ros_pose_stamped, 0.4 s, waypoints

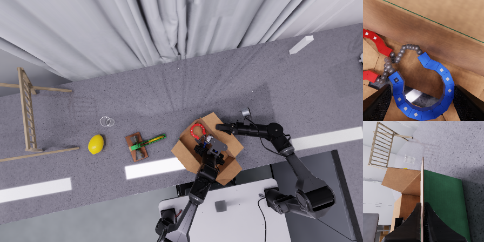R 430 -41 115, 29 92 -26, 20 -32 -93, 3. L 335 9 45, 29 -26 -92, -65 -76 1, 76. Camera 430 129 867, 8 -1 -100, -20 -98 0
right_pose: {position: {x: 0.4297, y: -0.0405, z: 0.1146}, orientation: {x: -0.794, y: 0.008, z: -0.179, w: 0.581}}
right_gripper: {position: 0.0028}
left_pose: {position: {x: 0.3355, y: 0.0092, z: 0.0450}, orientation: {x: 0.919, y: -0.341, z: 0.182, w: 0.072}}
left_gripper: {position: 0.0755}

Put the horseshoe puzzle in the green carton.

right_pose: {position: {x: 0.4224, y: -0.0350, z: 0.1085}, orientation: {x: -0.792, y: 0.002, z: -0.159, w: 0.590}}
right_gripper: {position: 0.0000}
left_pose: {position: {x: 0.3231, y: 0.0043, z: 0.0293}, orientation: {x: 0.918, y: -0.356, z: 0.160, w: 0.067}}
left_gripper: {position: 0.0905}
